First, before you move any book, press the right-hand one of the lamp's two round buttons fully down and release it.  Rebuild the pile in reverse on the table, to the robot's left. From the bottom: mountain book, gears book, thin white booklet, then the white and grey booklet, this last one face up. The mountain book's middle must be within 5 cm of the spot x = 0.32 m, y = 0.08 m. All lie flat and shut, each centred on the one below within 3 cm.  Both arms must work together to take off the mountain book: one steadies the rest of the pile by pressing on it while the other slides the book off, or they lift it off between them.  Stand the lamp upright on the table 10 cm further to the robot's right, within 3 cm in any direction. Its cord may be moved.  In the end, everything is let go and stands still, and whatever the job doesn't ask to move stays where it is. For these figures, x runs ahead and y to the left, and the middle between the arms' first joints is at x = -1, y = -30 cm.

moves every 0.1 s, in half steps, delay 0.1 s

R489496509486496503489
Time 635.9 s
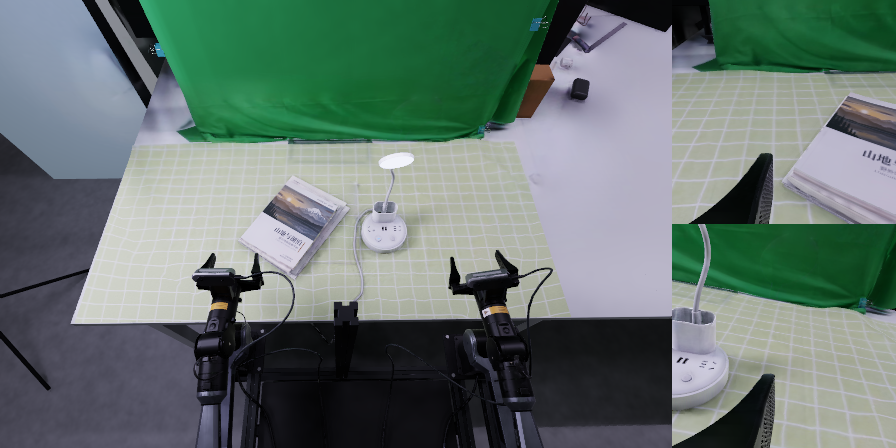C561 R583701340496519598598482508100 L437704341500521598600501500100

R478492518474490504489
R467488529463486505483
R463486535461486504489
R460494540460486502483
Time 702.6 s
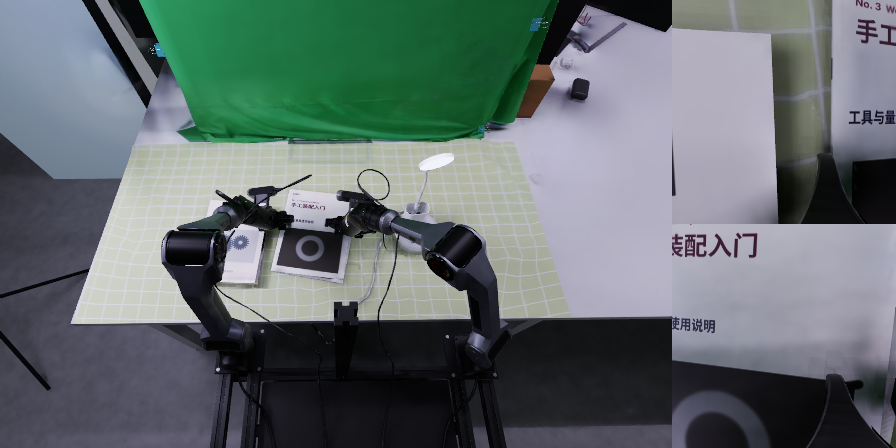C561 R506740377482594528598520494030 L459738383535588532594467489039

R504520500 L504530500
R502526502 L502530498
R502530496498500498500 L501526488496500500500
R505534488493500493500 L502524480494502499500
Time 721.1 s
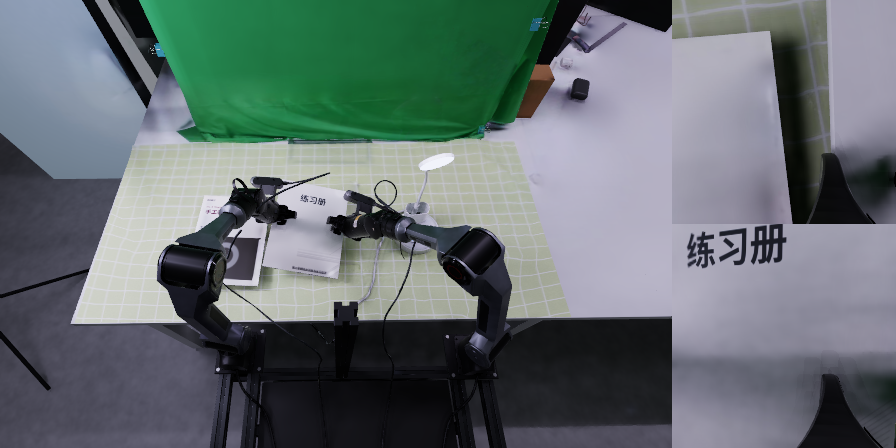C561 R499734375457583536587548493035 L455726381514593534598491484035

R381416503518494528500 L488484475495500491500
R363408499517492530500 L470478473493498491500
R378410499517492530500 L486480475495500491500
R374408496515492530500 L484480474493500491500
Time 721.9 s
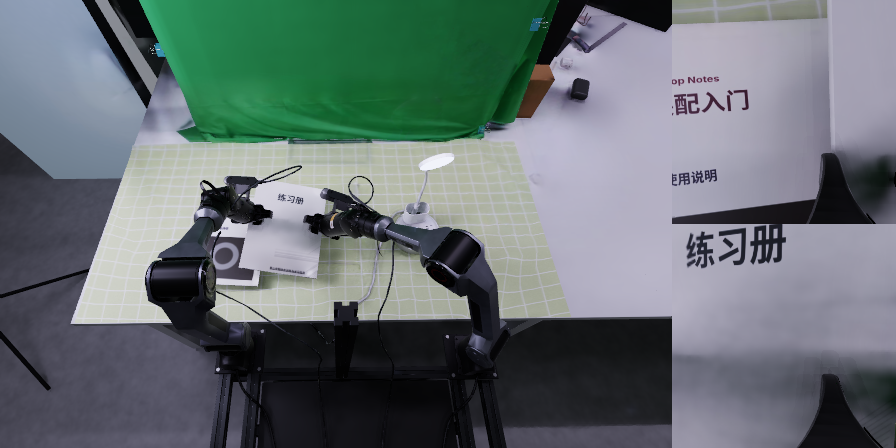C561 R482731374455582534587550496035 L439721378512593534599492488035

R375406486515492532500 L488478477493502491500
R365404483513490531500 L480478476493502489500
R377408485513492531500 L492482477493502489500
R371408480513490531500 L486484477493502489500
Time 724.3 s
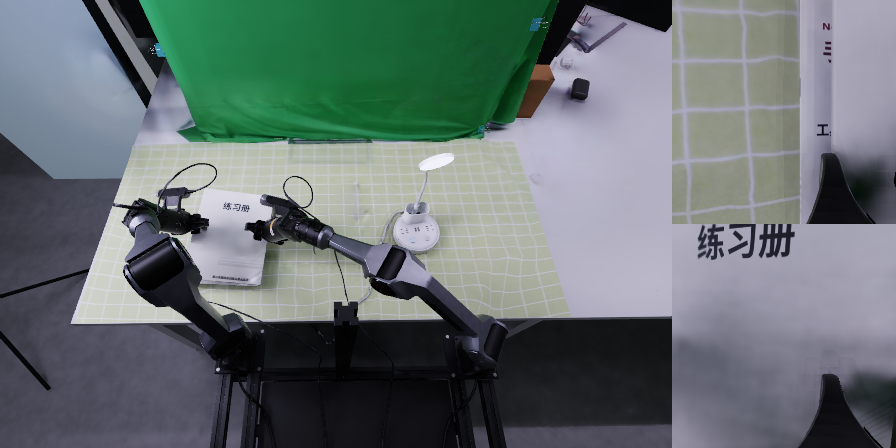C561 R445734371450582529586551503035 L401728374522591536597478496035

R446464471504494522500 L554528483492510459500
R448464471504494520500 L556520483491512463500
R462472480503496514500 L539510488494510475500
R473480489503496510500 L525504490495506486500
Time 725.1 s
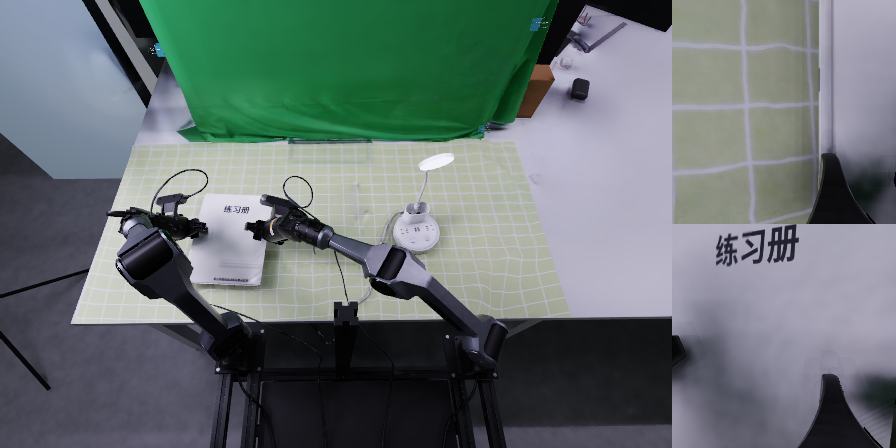C561 R445734371450582529586551503035 L400733374530588536595470496035

R495494506500498500500 L494506499500498500500
R494496501 L494506499
R500494502 L490500499
R504492500 L486496499
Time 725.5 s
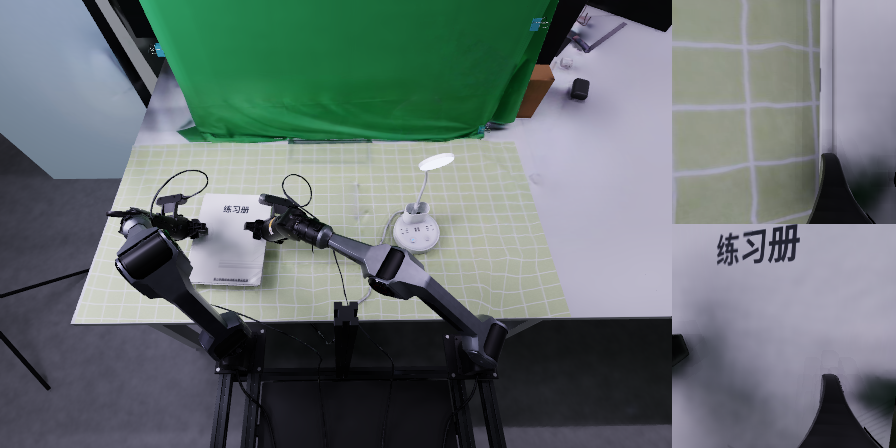C561 R445733371451582528586550504035 L400733373530588536595470495035

R510490499 L482494500
R510486497 L480490500
R504484496 L482490500
R498486498 L488492497
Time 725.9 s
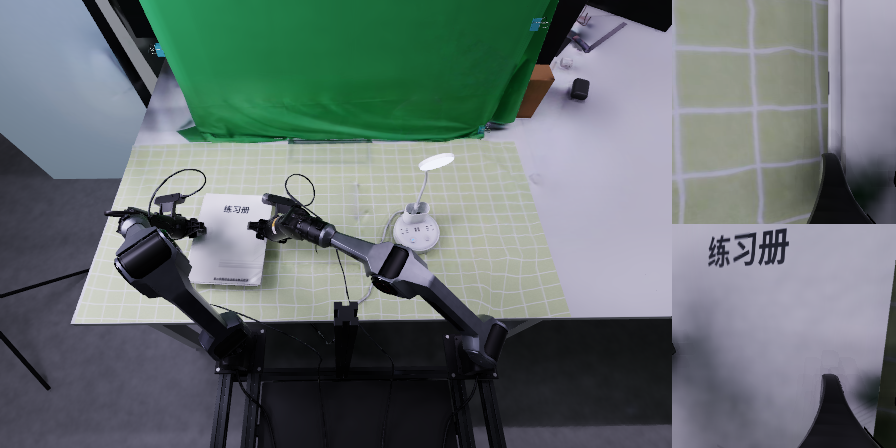C561 R448733371452583529587549504035 L398732374530588537595470496035

R494488497 L492494497
R494492497 L494496495
R494492495 L494496497
R494492497 L494494497
R494492497 L494494495
R494492497 L494494497
R494490497 L494494495
R494492497 L494494495
R494492497 L494494495
R494492497 L494494495
R494490497 L494494497
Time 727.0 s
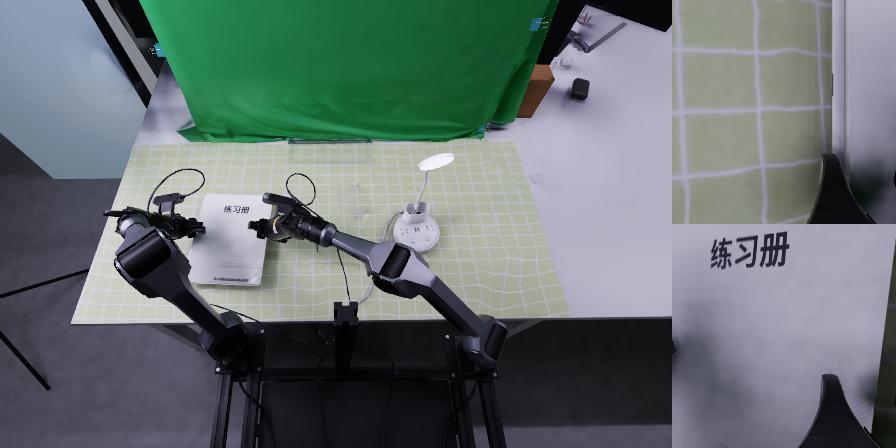C561 R448733371451583529587550504035 L398732374530588536595469496035

R494492495 L494496497
R494492497 L496496500
R496492498
R496492498
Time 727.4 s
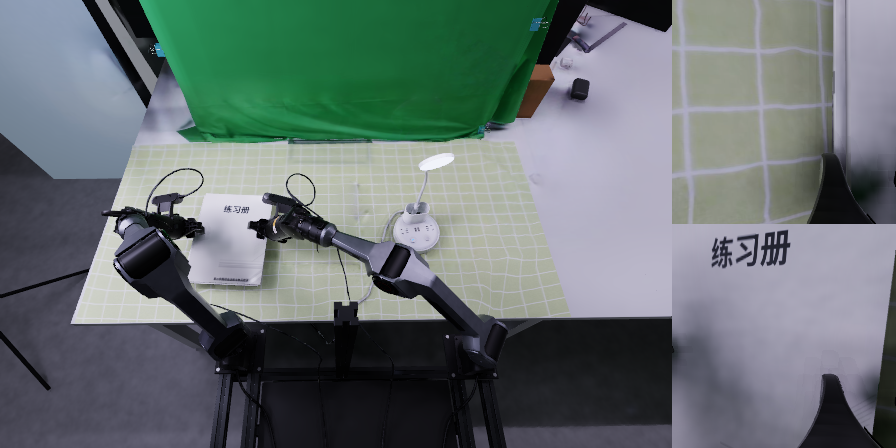C561 R448733371451582528586550504035 L397732374530588536595469495035

R496492498
R496492498
R496492498
R496494498
R496494498
R496494498
R496492498
R496494498
R496494498
R504464498 L494474499
R514436499 L490446499
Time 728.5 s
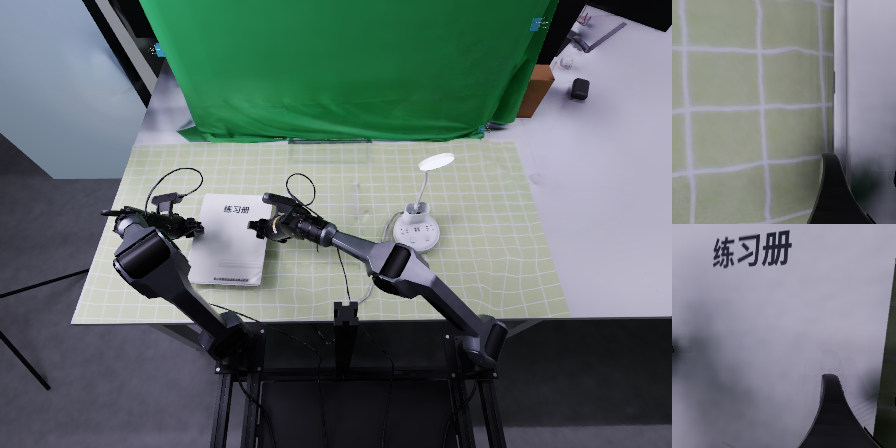C561 R447732371451582528586550504035 L397731374530588536595469496035

R540430498 L476440500501500514500
R563438496 L464446501501500528500
R555464497 L468466501502500526500
R555474497 L466470503501500530500
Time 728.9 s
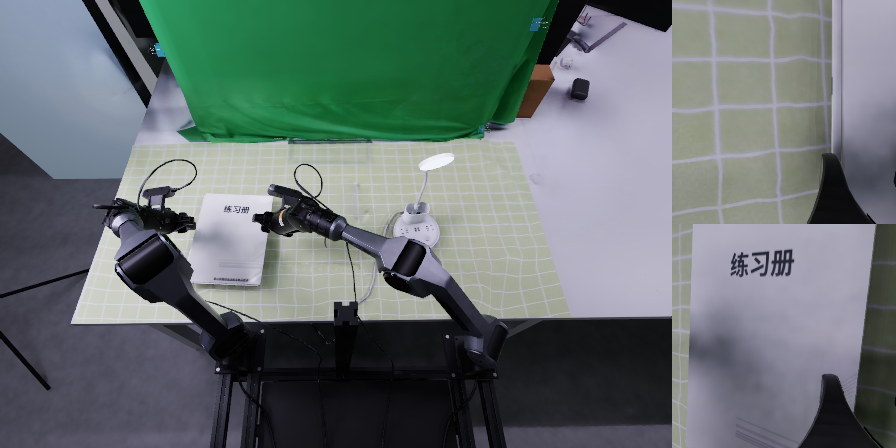C561 R455721371450582528586551504035 L392723373523591535597477496035

R551478497 L465472507503500530500
R551476495 L465470509503500530500
R532480499 L475476510504500522500
R526482498 L479478510504500520500
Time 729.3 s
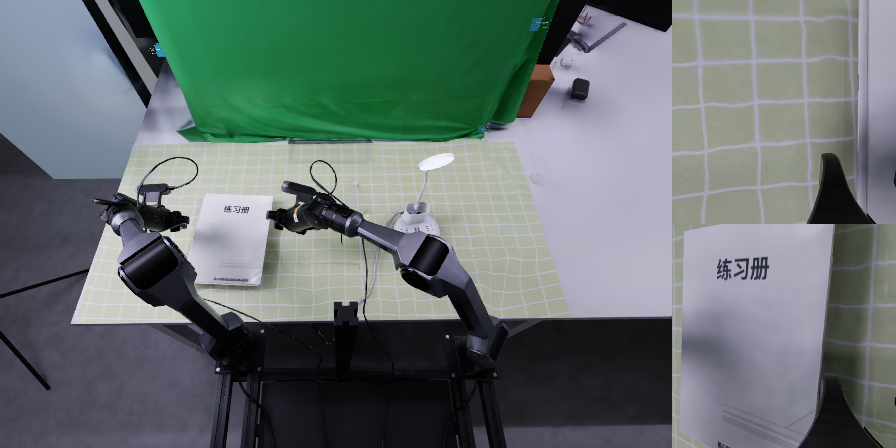C561 R463718371450582528586551504035 L387720373511593535599490496035

R524486496 L483480510504500518500
R524486496 L481480510504502518500
R520488498 L483480510505502516500
R516488499 L485482511505500514500
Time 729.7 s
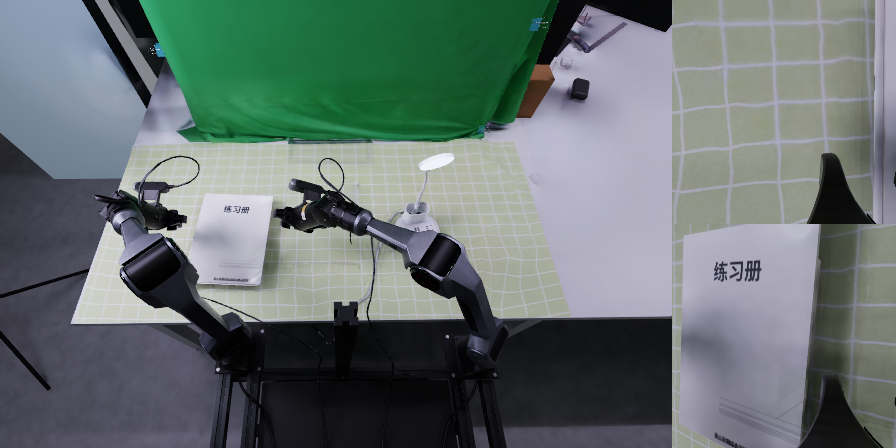C561 R468716370450582528586551504035 L385719373504594534600497495035

R516490497 L487482509505500514500
R516492497 L489482511507500515500
R514490497 L489482511505500513500
R510492499 L491486509505500511500
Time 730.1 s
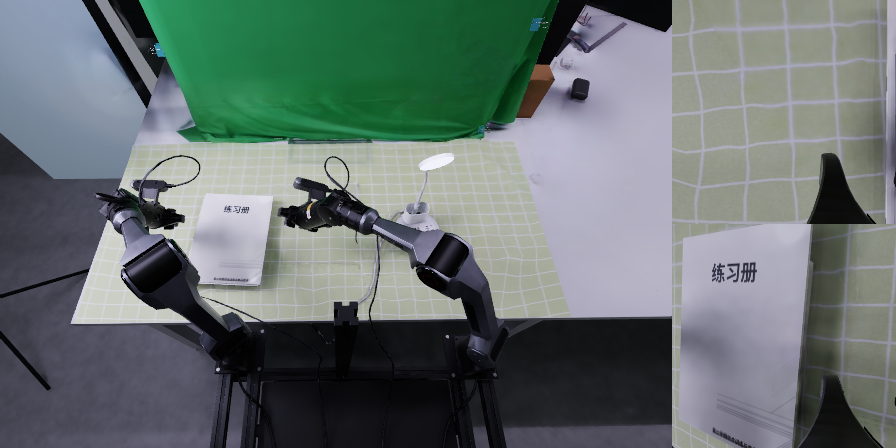C561 R470714370450582528586551504035 L383717373499594535600503495035

R506494499 L495490508503500508500
L497490510505502507500
L499490510505502507500
L499492508506502505500
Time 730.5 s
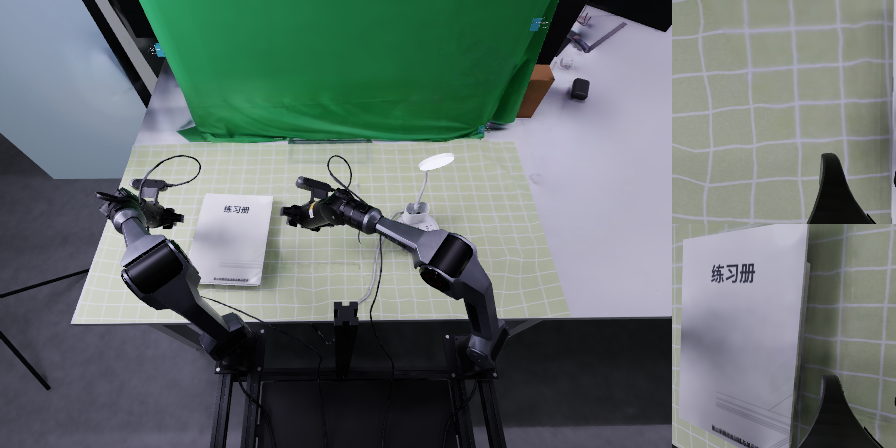C561 R471714370450582528586551504035 L382717373497594535600505496035

L499492508504500504500
L499494508
L499494508
L501492508
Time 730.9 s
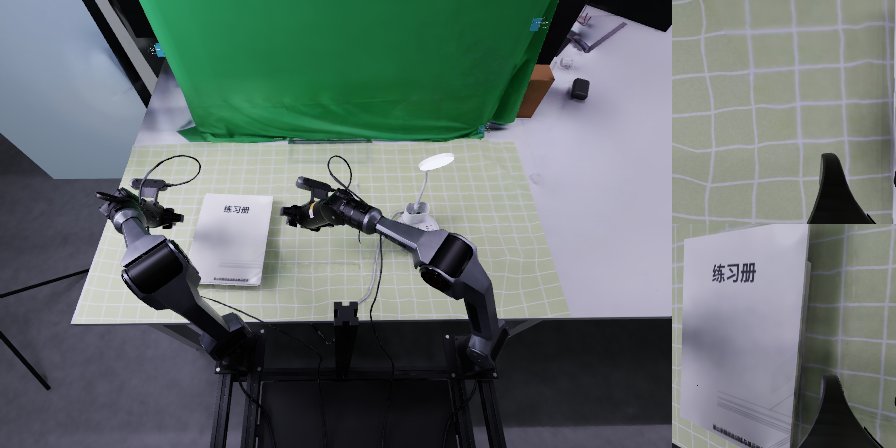C561 R471714370449582528586552504035 L382716373497594535600505496035

L501492508
L501494508
L501492508504502504500
L501492508504502504500
L501492508504502504500
L501494508
L501494508
L499494506
L499494506
L499494506
L499494506
L499496506
L500494504
L500496504
L500496504
L500498504
L500498504
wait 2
L500498502
L500498502
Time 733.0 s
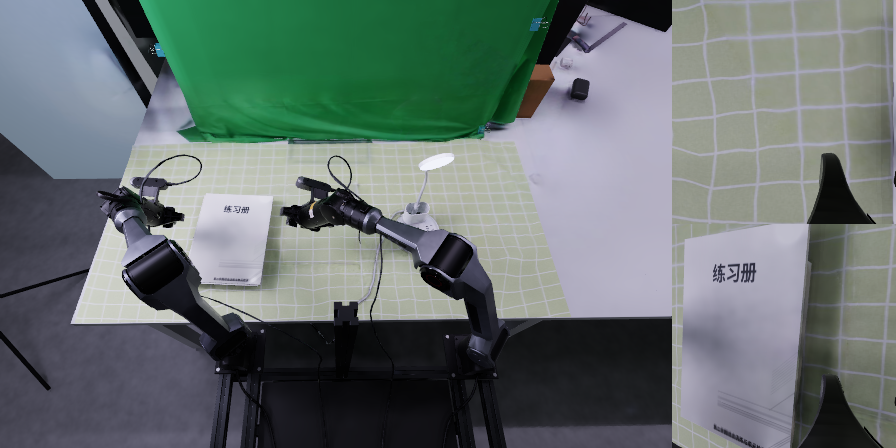C561 R471714370449582528586552504035 L382716374496593536600507495035

hold
hold
hold
hold
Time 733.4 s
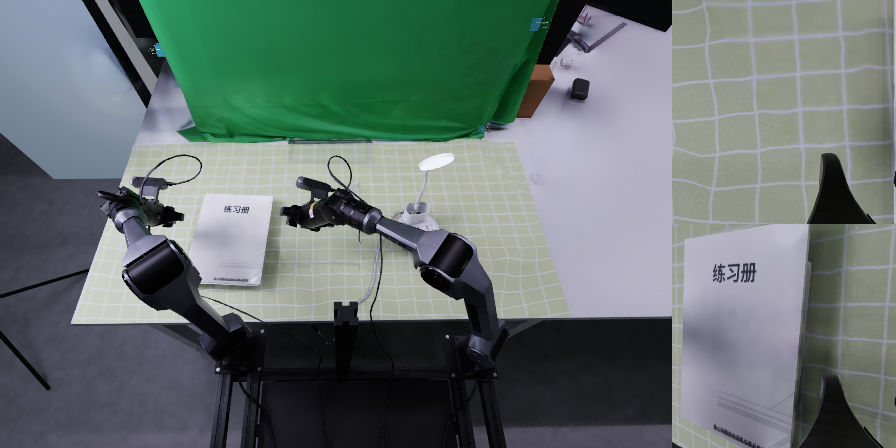C561 R471714370449582528586552504035 L382716374495593536600507495035

hold
hold
